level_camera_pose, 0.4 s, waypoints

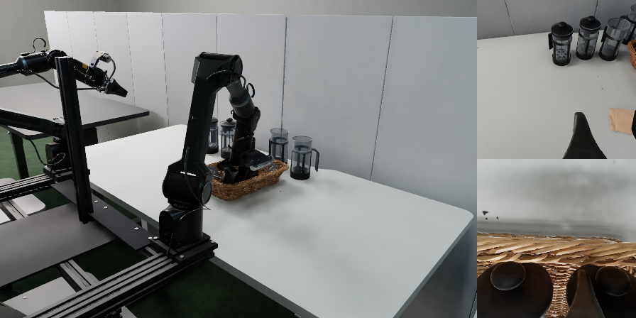R -4 494 1124, -14 98 13, -71 -1 -70, 43. L -398 257 1323, 68 53 51, 59 1 -80, 42. Camera 558, 0 35 94, 100 -1 0
R499624531486598513429499430043 L400564581568553551559501420042

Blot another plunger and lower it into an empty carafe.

R500624530487598513428500431000 L400564581568554550559501419042
